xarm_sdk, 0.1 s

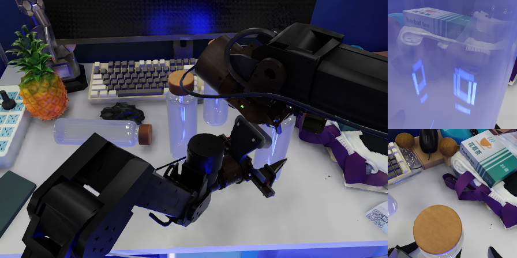R 384 -137 242, 64 -45 -62, -55 -84 3, 74. L 416 -153 70, 41 -90 -14, -91 -42 -1, 62. Camera -25 56 625, 69 -8 -72, -11 -99 0
right.set_servo_cartesian([384.0, -137.0, 241.5, 177.0, -51.4, -30.9])
right.set_gripper_position(717)
left.set_servo_cartesian([415.6, -153.3, 70.3, -177.7, -82.1, -67.7])
left.set_gripper_position(604)

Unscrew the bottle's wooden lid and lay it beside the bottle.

right.set_servo_cartesian([401.7, -143.4, 223.2, 177.9, -51.6, -37.6])
right.set_gripper_position(720)
left.set_servo_cartesian([415.6, -153.3, 70.3, -177.4, -82.1, -67.9])
left.set_gripper_position(210)
